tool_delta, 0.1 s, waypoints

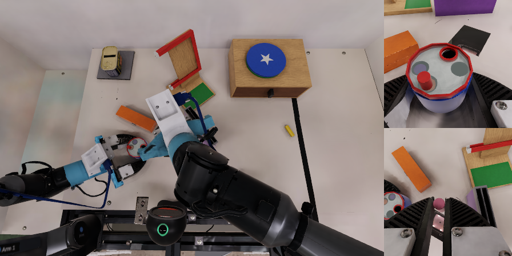R -59 424 133, -30 79 53, 88 2 47, 12. L -180 566 89, 75 50 43, 50 0 -87, 64. Camera 585, -1 96 28, 100 1 0

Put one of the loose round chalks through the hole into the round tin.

R486416515518486470488 L493501500499496499488
